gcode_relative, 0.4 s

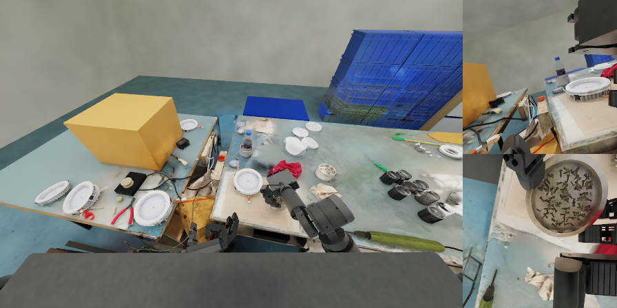R 388 -212 99, -24 -26 -94, -89 45 11, 61, tips -58 -55 143, -78 -131 143, -47 -136 136, -6 -90 63. L 283 91 93, 94 28 -20, 31 -94 15, 122, tips -61 50 146, -91 185 128, -70 214 122, -11 105 32. Base. Camera 57 1 699, 71 0 -71, 0 -100 0

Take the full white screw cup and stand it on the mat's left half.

T1 G91 G1 X35.3 Y-42.1 Z34.0 A1.1 B-0.2 C16.9 S47.3
T2 G91 G1 X0.0 Y0.0 Z0.0 A0.0 B0.0 C0.0 S124.4
M100 (base) 0.0 0.1 -0.1
